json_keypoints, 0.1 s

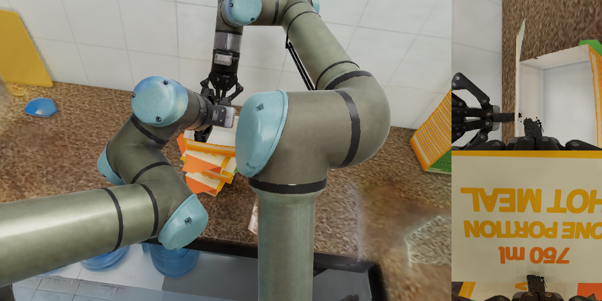R 608 -85 231, -46 10 -88, 20 98 0, 0. L 509 -60 290, 64 -34 -69, -69 14 -71, 0. Camera -25 -14 772, 66 -11 -75, -7 -99 9
{"right": {"points": [663.2, -96.6, 336.9, 605.9, -94.7, 231.0, 609.9, -75.1, 231.1]}, "left": {"points": [431.5, -19.6, 373.0, 501.6, -58.8, 283.3, 515.6, -61.5, 297.7]}}

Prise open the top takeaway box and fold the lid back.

{"right": {"points": [648.5, -121.4, 370.2, 593.0, -117.8, 263.3, 597.8, -98.2, 263.4]}, "left": {"points": [431.4, -19.6, 372.9, 501.6, -58.8, 283.3, 515.4, -61.6, 297.5]}}
